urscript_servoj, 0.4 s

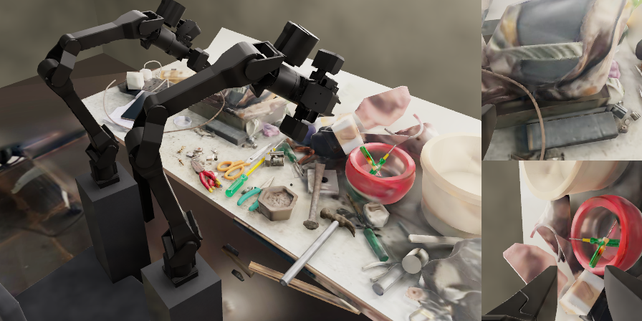R joints -17 76 96 -55 -5 77, 349 -314 378, 80 -17 -57, -58 -5 -81, 24. L joints 0 70 73 -43 0 0, 354 220 282, 76 0 -65, 0 -100 0, 86. Camera -316 -891 872, 48 65 -59, 81 -59 0
servoj([-0.3043, 1.3264, 1.6803, -0.9628, -0.0804, 1.3439]) # right
rq_move(183) # right
servoj([-0.0042, 1.2223, 1.2780, -0.7572, -0.0080, -0.0023]) # left
rq_move(0) # left

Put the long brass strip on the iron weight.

servoj([-0.3460, 1.1343, 1.6917, -1.1602, -0.0054, 1.1935]) # right
rq_move(181) # right
